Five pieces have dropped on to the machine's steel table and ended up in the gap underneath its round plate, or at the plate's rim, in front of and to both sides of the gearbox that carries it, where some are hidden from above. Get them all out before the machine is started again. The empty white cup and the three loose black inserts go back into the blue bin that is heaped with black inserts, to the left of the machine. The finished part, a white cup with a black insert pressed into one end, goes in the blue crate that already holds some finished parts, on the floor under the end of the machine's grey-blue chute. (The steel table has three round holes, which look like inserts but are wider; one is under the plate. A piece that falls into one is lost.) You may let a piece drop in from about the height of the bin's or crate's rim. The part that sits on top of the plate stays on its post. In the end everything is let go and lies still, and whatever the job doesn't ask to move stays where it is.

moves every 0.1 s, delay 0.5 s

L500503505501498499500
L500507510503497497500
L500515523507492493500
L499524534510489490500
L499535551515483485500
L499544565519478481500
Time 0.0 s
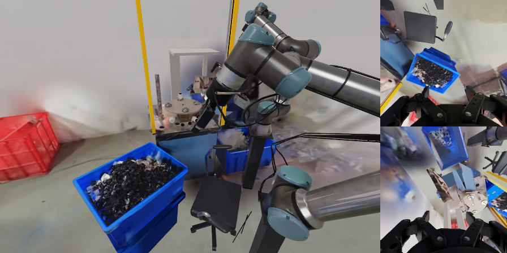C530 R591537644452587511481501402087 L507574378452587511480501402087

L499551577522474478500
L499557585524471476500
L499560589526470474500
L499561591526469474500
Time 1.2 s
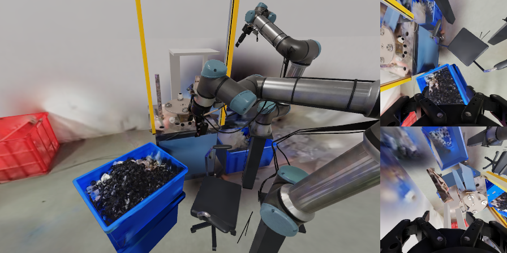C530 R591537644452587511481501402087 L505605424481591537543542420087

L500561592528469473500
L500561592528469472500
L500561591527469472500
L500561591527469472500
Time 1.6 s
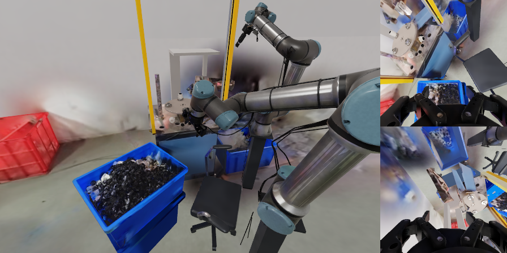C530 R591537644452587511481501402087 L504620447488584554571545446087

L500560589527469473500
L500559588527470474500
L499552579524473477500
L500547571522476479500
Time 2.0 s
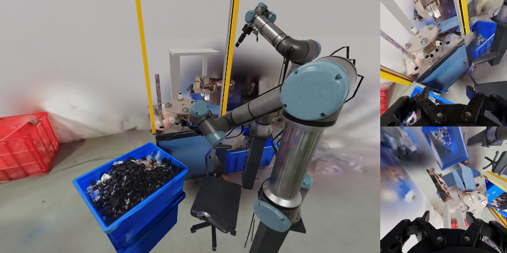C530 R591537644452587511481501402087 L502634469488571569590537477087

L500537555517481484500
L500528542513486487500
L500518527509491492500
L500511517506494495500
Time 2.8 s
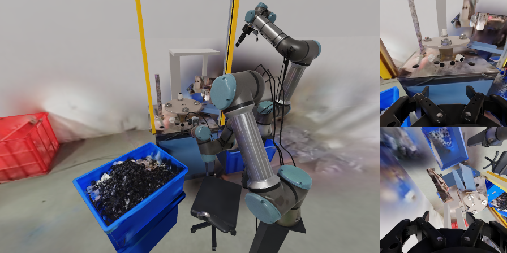C530 R591537644452587511481501402087 L501657503477549584597503525087

hold
hold
hold
hold
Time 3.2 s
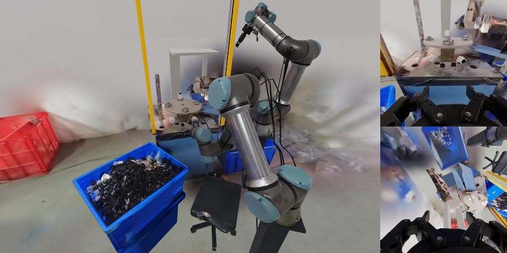C530 R591537644452587511481501402087 L501658505476547585596500527087

hold
L498502505499500500467
L495503512499500500467
L489506528497501500467
L484509543496501499490
L477513562494501499477
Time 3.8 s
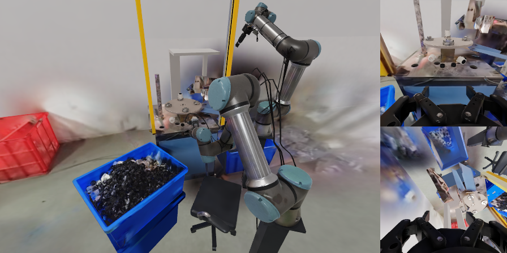C530 R591537644452587511481501402087 L501658506476547585596499527087

L471516578492502498492
L470517581492502498500
L470517580492502498500
L476514565494501498500
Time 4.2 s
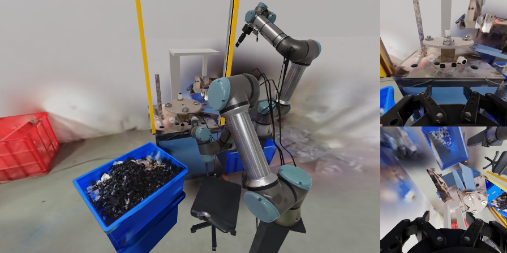C530 R591537644452587511481501402087 L499659510476548584596500527063

L481511551495501499500
L487507533497501499500
L492505520
L496503510
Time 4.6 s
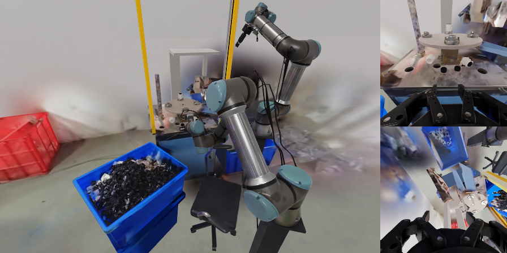C530 R591537644452587511481501402087 L492663528478554582597500526054

L498502505
L500501502
hold
hold
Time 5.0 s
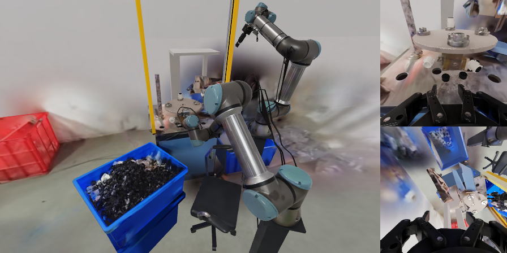C530 R591537644452587511481501402087 L488665539480557580597500525054

hold
hold
L499502505
L497504511
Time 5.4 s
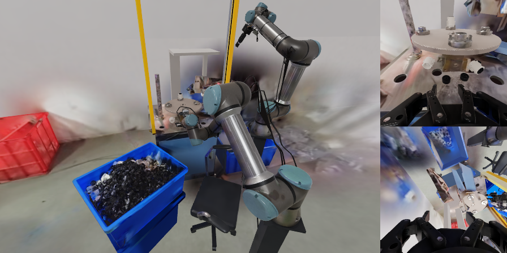C530 R591537644452587511481501402087 L487665541480557580597500524054

L495507522
L492509532
L491511536
L491511537
L492510531
L494508525
L496505517
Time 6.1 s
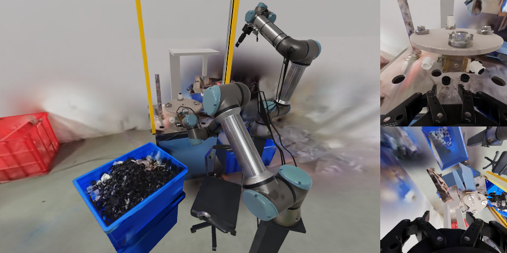C530 R591537644452587511481501402087 L486667544480557580597500524054

L497503510
L498501505
L499500503
hold
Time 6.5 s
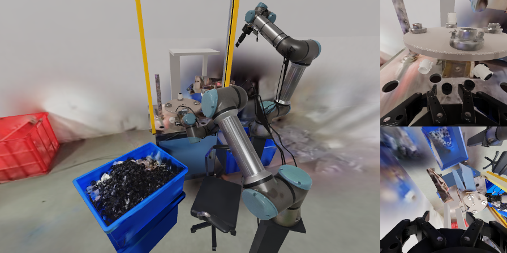C530 R591537644452587511481501402087 L484669552480557580597500524054

hold
hold
hold
hold
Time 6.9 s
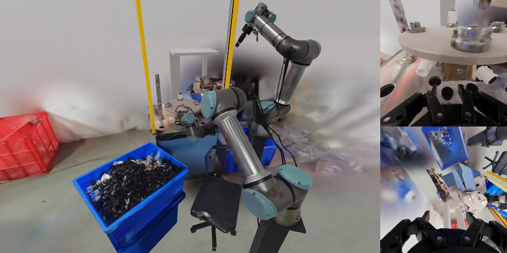C530 R591537644452587511481501402087 L484670554480557580597500524054

L500500499500500500460
L500500499500500500460
L500500499500500500460
hold
L500500499500500500460
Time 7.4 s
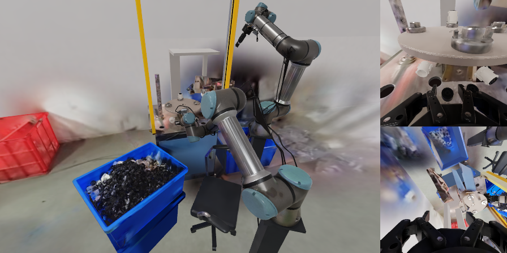C530 R591537644452587511481501402087 L484670555480557579597500524054

L500500500500500500471
L500499500500500500473
L500499500500500500473
L500498499500500500473
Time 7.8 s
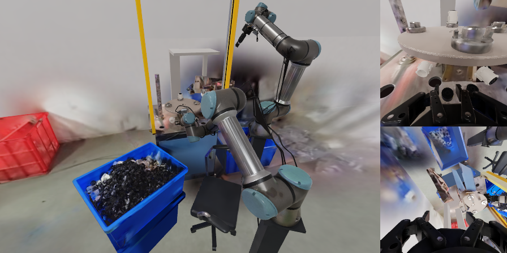C530 R591537644452587511481501402087 L484670555480557579597500524029

L501496497
L502493490
L504489483
L507486470
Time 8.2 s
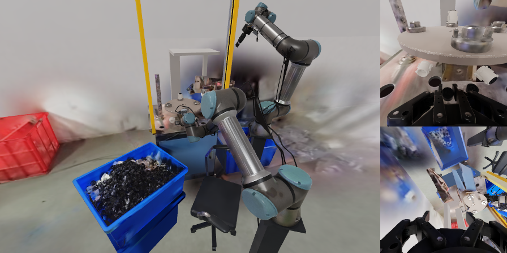C530 R591537644452587511481501402087 L484670555480557579597500524027

L509484459
L506485446
L502486436499499500490
L487494427
L474501420498498500490
L458510415497497500490
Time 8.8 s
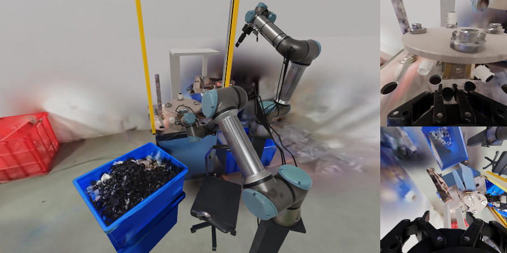C530 R591537644452587511481501402087 L485668550480558579597500524027

L447517411497497499490
L440521410497497499490
L436524409497497499490
L434527408496497499490
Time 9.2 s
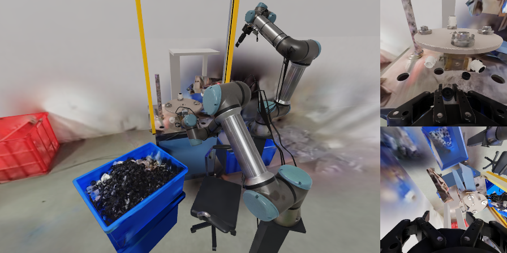C530 R591537644452587511481501402087 L484665534480558579597500525027

L433531408496497499490
L433535408496496499490
L433537409496496499490
L436538415496497499490
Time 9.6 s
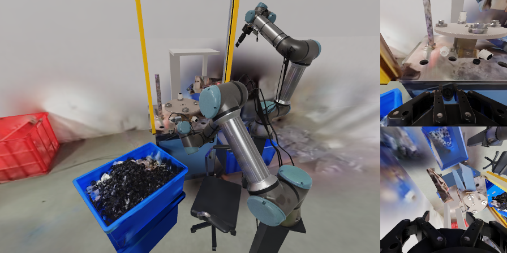C530 R591537644452587511481501402087 L472669513478560577596500528027

L440538420497497499490
L451532435497498499490
L462526448498498499490
L475518466
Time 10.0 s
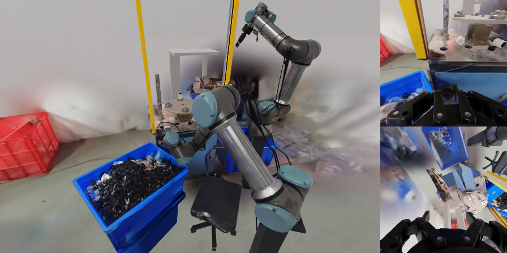C530 R591537644452587511481501402087 L456676490476563574595500530027

L485511479
L491507489
L495504495
L497503498
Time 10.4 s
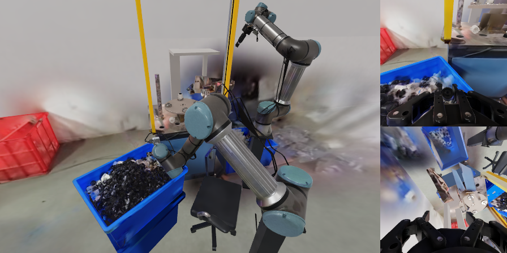C530 R591537644452587511481501402087 L443684472475565572595500532027

L499502499
hold
hold
hold
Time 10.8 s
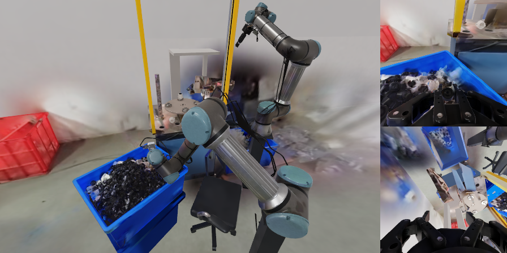C530 R591537644452587511481501402087 L440687467475566571594500533027

hold
hold
L500499500500500500520
L500498499500500500520
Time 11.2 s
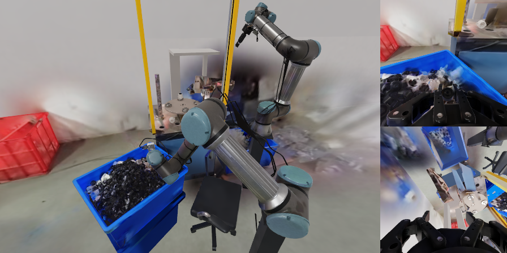C530 R591537644452587511481501402087 L439688467475566571594500533027

L500498499500500500520
L500498500500500500520
L503496505501501500540
L506493511501501500534
L515486524503502501531
L523479537504503501531
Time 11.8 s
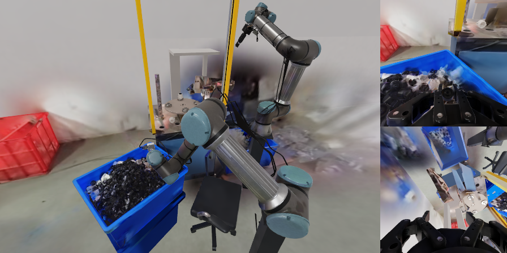C530 R591537644452587511481501402087 L439688467475566571594500533029

L535469553506505502521
L543461566508506502506
L550454577509507502500
L555450583510508502500
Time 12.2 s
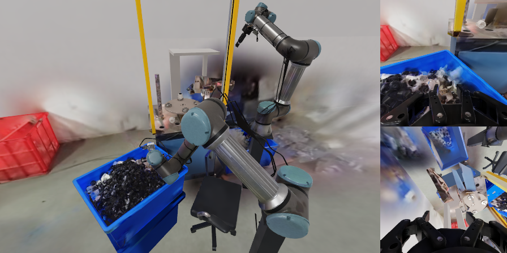C530 R591537644452587511481501402087 L440687468476565572595500533057

L557449586510508502500
L558449588511508503500
L551454587510509503500
L545459587509509502500
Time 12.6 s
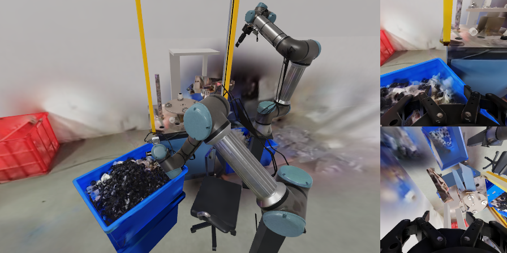C530 R591537644452587511481501402087 L450678484478560577596499528078

L531469585508510502500
L519479584507510501500
L506492582506510501500
L496502580504510500500
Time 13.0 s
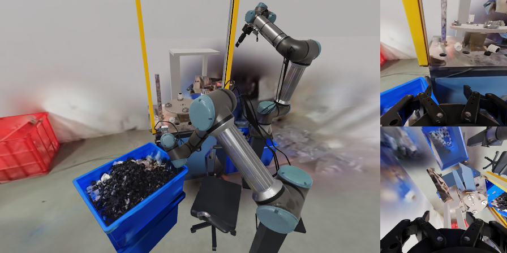C530 R591537644452587511481501402087 L461668502482554582598499522078

L489507579504510500500
L486510578503511500500
L486511571503510500500
L486511564502509500500
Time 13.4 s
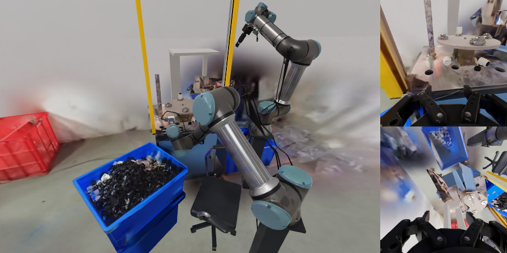C530 R591537644452587511481501402087 L467661523488548587599500514078

L489509550502507500500
L492508538501506500500
L495505525501504500500
L498504515
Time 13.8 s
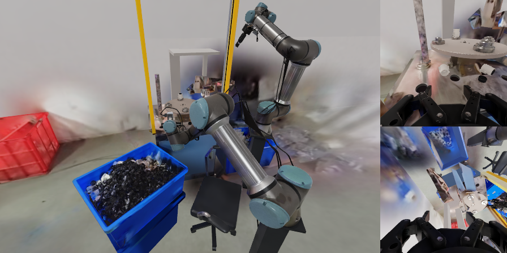C530 R591537644452587511481501402087 L464662541495546589600499506078

L499503508
L500502504
L501502502
L501501501
